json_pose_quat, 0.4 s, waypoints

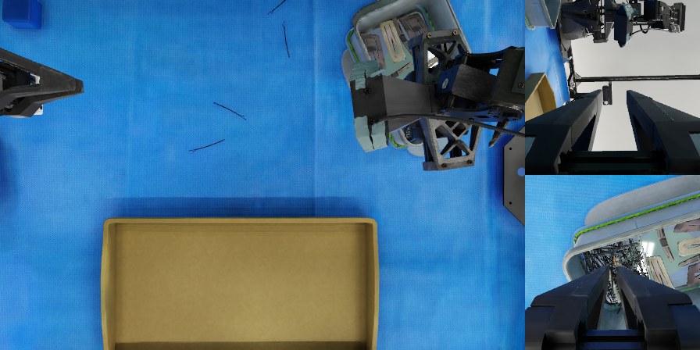R 86 -207 112, 2 7 -100, 99 13 3, 1. L 96 189 228, 2 -100 0, 0 0 100, 18. Camera 3 0 699, 0 -2 -100, 0 -100 2
{"right": {"position": [0.086, -0.207, 0.112], "rotation": [0.014, -0.658, -0.752, -0.034], "gripper": 0.001}, "left": {"position": [0.096, 0.189, 0.228], "rotation": [0.709, 0.706, 0.008, 0.009], "gripper": 0.018}}

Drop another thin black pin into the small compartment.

{"right": {"position": [0.108, -0.259, 0.071], "rotation": [0.003, -0.646, -0.763, -0.004], "gripper": 0.000}, "left": {"rotation": [0.708, 0.706, 0.007, 0.008]}}
